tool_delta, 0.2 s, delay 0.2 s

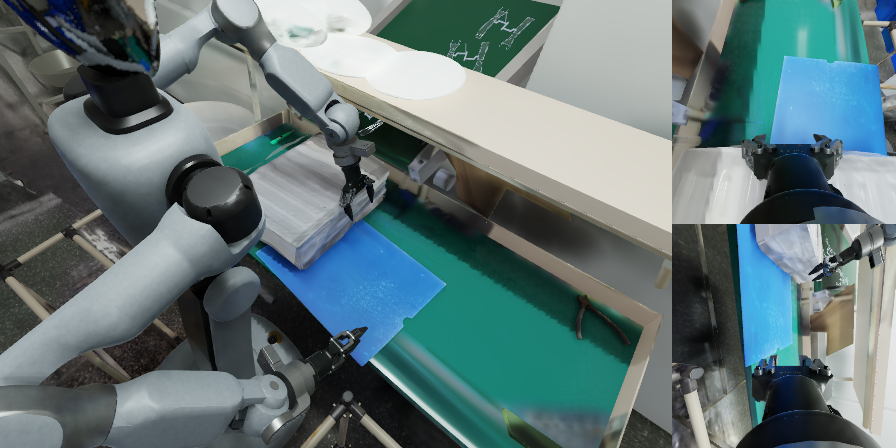R 68 802 361, 66 39 64, 31 -92 24, 45. L 95 797 763, 27 94 -22, -63 0 -78, 102. Camera 912, 1 75 67, 100 -1 0

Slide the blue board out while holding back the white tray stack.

R500427453462486499499 L500500500500500500500
